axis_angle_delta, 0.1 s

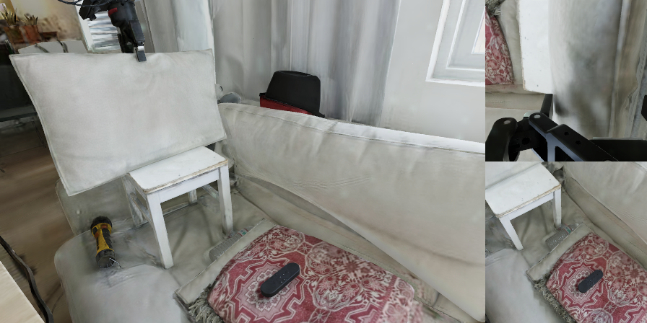R 637 331 575, -8 -23 -97, 23 94 -24, 88. Camera 149 -442 668, 69 57 -46, 60 -79 -8

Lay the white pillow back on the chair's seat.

position: -0.1 0.2 -1.4; rotation: 0.98 -0.14 -0.17 0.1; gripper: 7.8
